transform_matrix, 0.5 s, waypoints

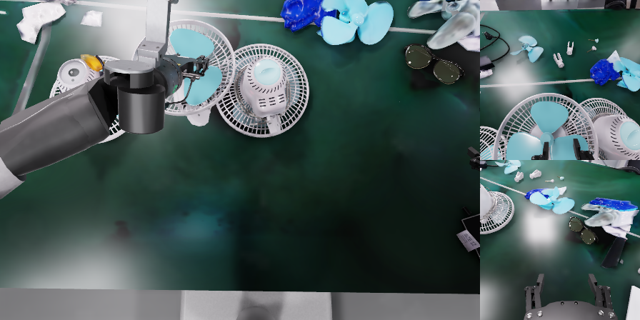R 371 -425 162, 76 30 -57, 38 -93 1, 70. L 531 122 191, 63 -11 -77, -16 -99 1, 40. Camera 147 -4 851, 27 4 -96, 1 -100 -4
right matrix: 0.525 0.376 0.764 0.371 0.225 -0.927 0.301 -0.425 0.821 0.014 -0.571 0.162; gripper: 0.070
left matrix: 0.759 -0.162 0.630 0.531 -0.115 -0.987 -0.114 0.122 0.640 0.014 -0.768 0.191; gripper: 0.040

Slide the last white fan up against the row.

left matrix: 0.696 -0.250 0.673 0.519 -0.178 -0.968 -0.175 0.154 0.695 0.002 -0.719 0.193; gripper: 0.045
